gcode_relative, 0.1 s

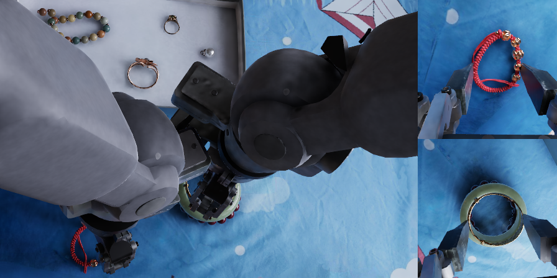R 403 -13 46, 8 -1 -100, 84 -54 7, 60. L 343 124 12, -1 0 -100, -92 -40 1, 48. Camera 154 189 863, 34 -23 -91, -7 -97 21

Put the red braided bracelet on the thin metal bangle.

T1 G91 G1 X0.0 Y0.0 Z0.0 A0.0 B0.0 C0.0 S51.7
T2 G91 G1 X1.2 Y-0.3 Z0.8 A0.0 B0.0 C0.0 S40.9
